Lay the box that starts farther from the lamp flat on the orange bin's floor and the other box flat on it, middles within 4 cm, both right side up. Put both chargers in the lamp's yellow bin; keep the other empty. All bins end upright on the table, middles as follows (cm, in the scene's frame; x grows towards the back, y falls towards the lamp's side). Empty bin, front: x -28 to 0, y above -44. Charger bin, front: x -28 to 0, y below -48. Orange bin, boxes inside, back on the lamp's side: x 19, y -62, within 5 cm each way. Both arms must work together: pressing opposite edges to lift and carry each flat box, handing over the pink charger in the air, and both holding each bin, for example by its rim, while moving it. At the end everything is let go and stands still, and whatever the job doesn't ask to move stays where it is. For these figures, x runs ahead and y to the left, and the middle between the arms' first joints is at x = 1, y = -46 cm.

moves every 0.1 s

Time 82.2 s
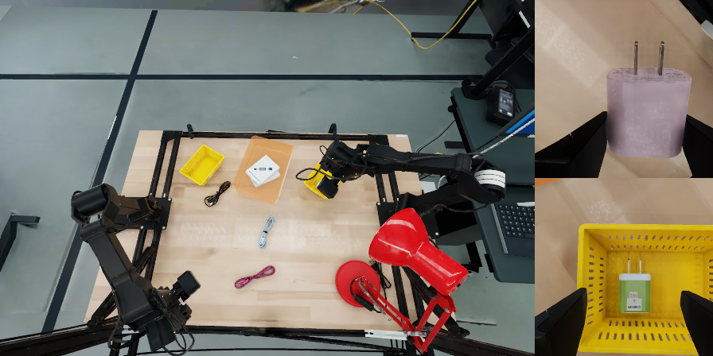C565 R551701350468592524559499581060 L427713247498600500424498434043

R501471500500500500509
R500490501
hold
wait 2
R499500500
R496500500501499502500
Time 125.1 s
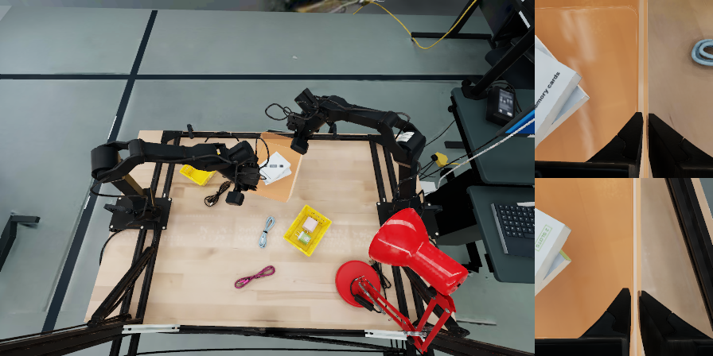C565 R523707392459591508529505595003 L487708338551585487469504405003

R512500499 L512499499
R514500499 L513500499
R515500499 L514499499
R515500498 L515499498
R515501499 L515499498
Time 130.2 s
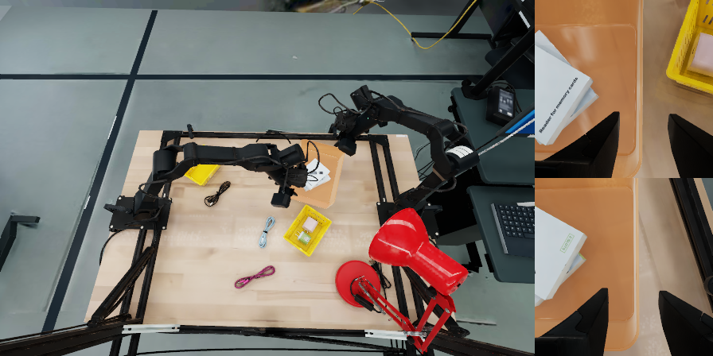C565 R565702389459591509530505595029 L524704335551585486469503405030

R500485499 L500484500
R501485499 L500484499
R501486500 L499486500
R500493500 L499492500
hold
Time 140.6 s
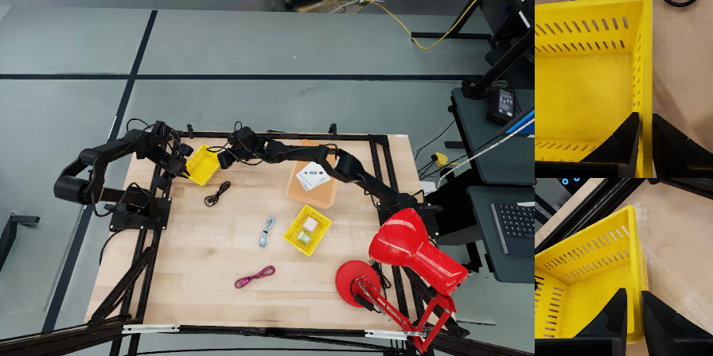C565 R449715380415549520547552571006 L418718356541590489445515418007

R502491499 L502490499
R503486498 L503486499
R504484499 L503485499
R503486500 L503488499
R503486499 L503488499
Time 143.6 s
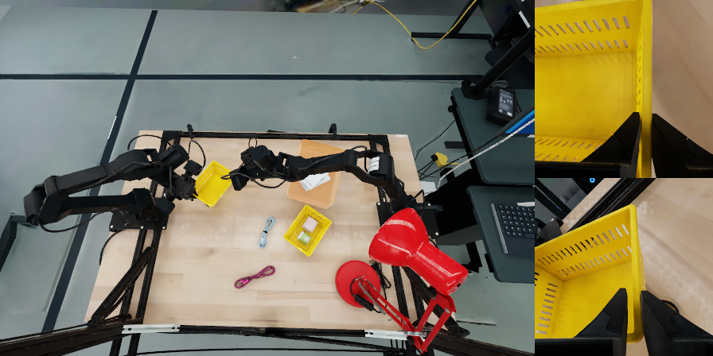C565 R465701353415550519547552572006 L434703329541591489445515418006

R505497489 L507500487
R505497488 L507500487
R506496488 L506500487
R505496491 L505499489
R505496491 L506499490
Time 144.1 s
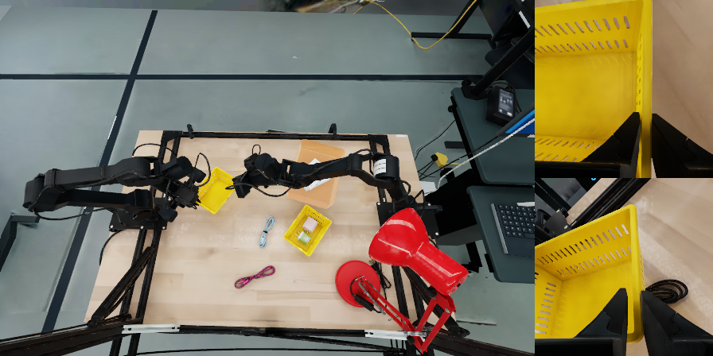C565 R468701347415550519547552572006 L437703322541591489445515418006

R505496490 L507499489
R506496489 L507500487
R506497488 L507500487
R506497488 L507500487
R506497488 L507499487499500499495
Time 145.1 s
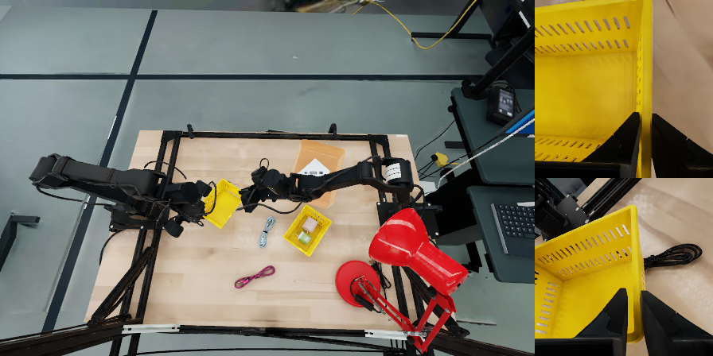C565 R474702335415550519547551572006 L444704310541591489445515418006

R505499489 L507502487
R506500489499500500494 L507502487
R506499489 L507502488
R504498492 L506501491
R503501493 L505504492
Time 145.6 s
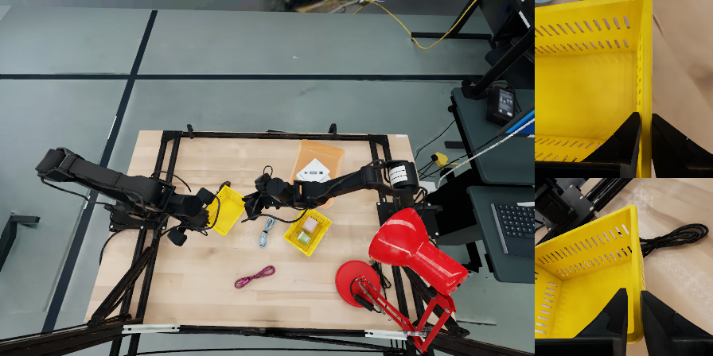C565 R477703329416551519547551572006 L447705304541591489445515418006

R504505493 L505507491
R504506491 L506510490
R504506491 L506509490
R504506491 L506509490
R502503495 L504506494
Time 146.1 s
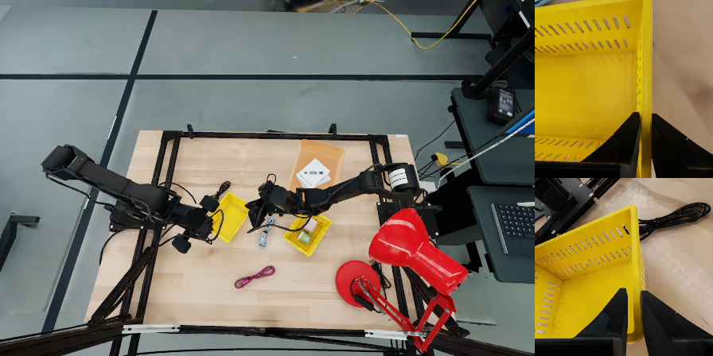C565 R480707324416551519547551572006 L449709300541590490445516418006

R502504495 L504506494
R502506494 L504509494
R503508493 L505511492
R502506495 L504509493
R500507498 L502510496
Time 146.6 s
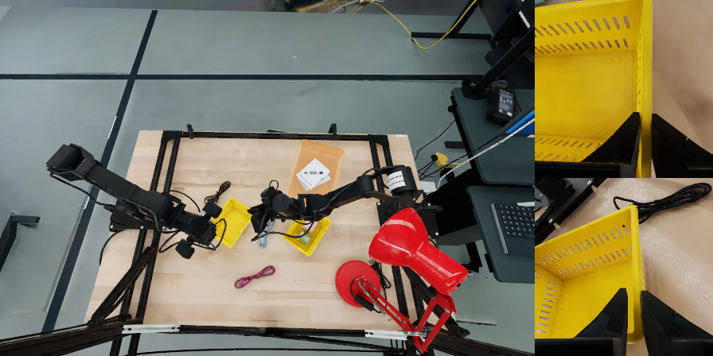C565 R482712321416550519546551572006 L451714296541591490445516418006

R499509501 L501512499
R499509501 L500513501
R499508502 L501511501
R499504502 L500507500
R499502502 L500505500
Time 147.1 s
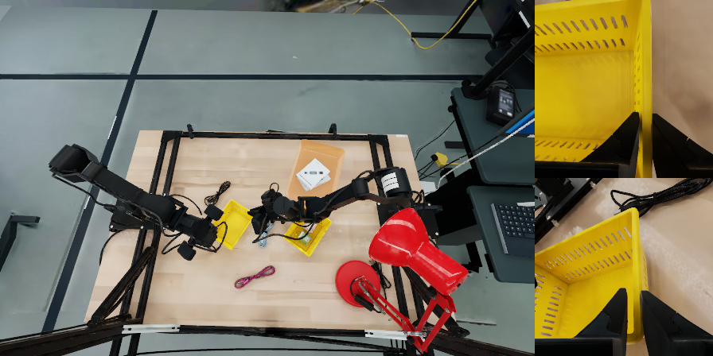C565 R482715321415549518545552572006 L451719296541590489445515418007

R499501502500501500516 L501502501500499500516
R500501502500501500516 L500501502500499500516
R500502501500500500513 L500500502500499500513
hold
hold
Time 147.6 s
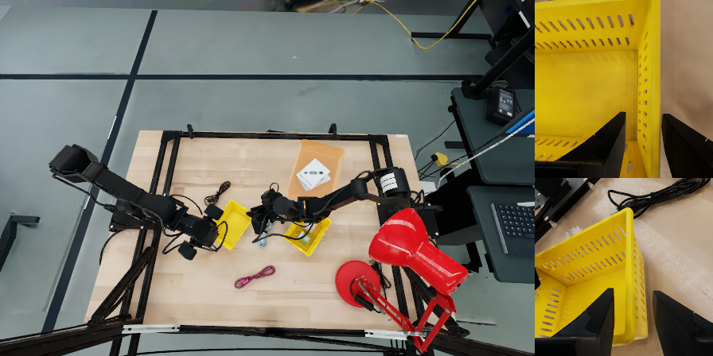C565 R482715321415549519546552572021 L451719296541590490446516418022

hold
hold
R502495500 L500494500
R504488499 L499488500
R505485499 L498485500
R505486499 L498486501
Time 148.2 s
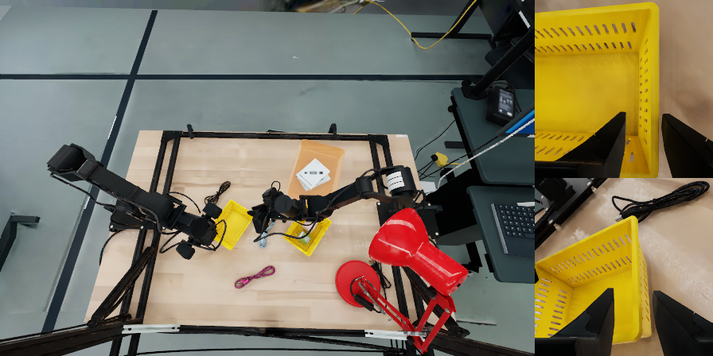C565 R483711321415549519546552572021 L451715296541590490446516418022

R504486499500500500516 L498486501500500500516
R504486499500500500516 L498485501500500500516
R504485499500500500509 L499484500500500500509
R504485499 L498485500
R504485499 L498485500
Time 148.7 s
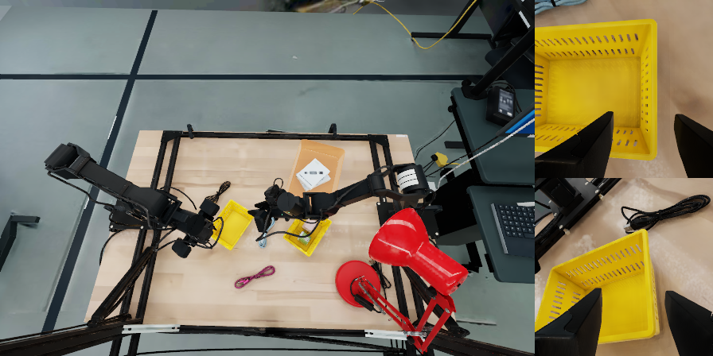C565 R485705320415549519546552572037 L450707297541591490446515418037

R503487500 L499487501
R501486499499500501523 L500487501500500500523
R500485500499501500523 L500486500500500500523
R500484500500500500514 L499485500500500500514
R500483500 L499485500
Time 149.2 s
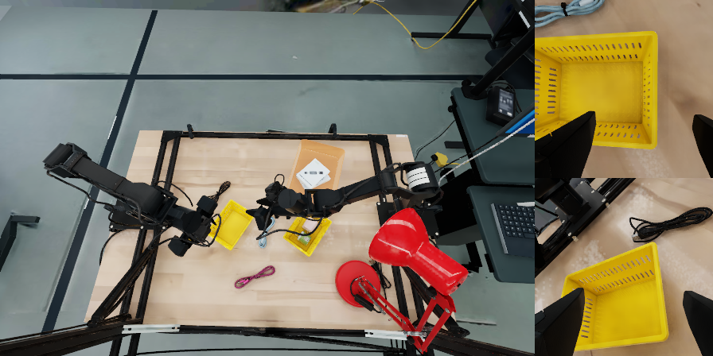C565 R485698320415550519546552572059 L450700297541590490446515417060

R501484501 L500485500
R500485500 L500487500
R500492500 L500493500
R500498500 L500498500
hold
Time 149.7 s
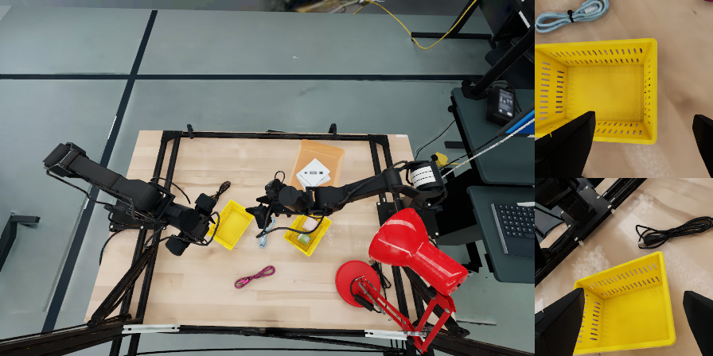C565 R485694320415549519546552572059 L450696297541590490446515418060

hold
hold
hold
hold
hold
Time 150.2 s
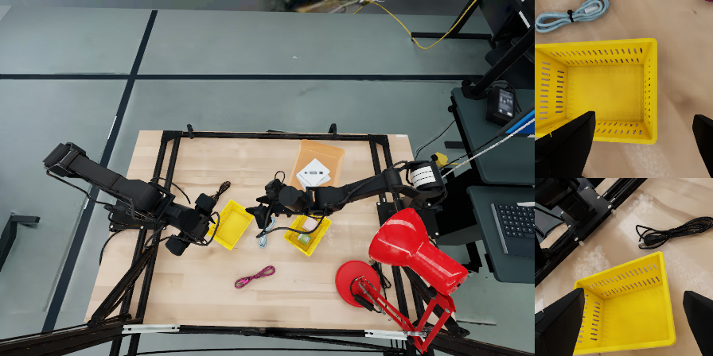C565 R485694320415549519546552572059 L450696297541590490446516418060

hold
hold
hold
hold
hold
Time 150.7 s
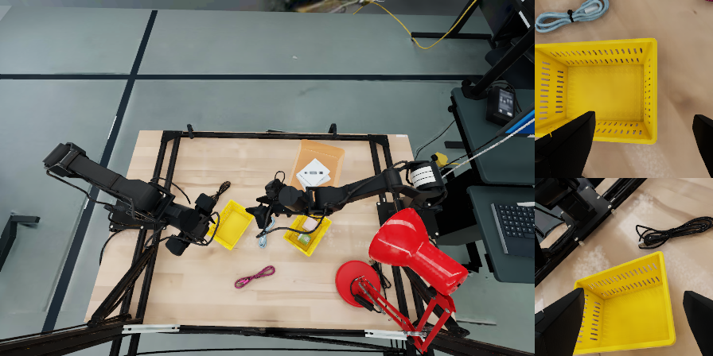C565 R485694320415549519546552572059 L450696297541590490446516418060

done
